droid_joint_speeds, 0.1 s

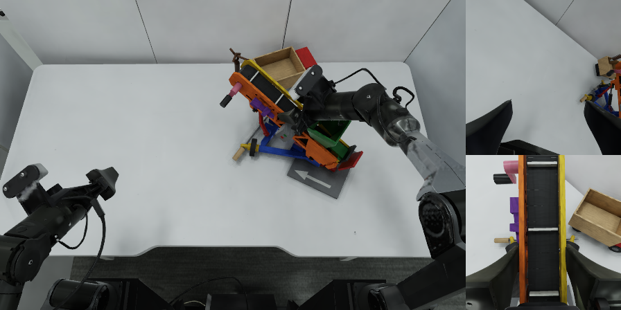R joints 11 104 -69 51 38 -81, 419 -123 172, 41 57 -71, 82 -58 0, 54. L joints -6 36 -37 -2 50 -39, 197 271 258, 69 -11 -72, 35 -82 45, 90. Camera 2 -3 847, 40 2 -92, 1 -100 -2

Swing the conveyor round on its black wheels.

[0.06, -0.05, 0.08, -0.23, -0.45, 0.64, 0.87, 0.00, 0.00, 0.00, 0.00, 0.00, 0.00, 0.10]
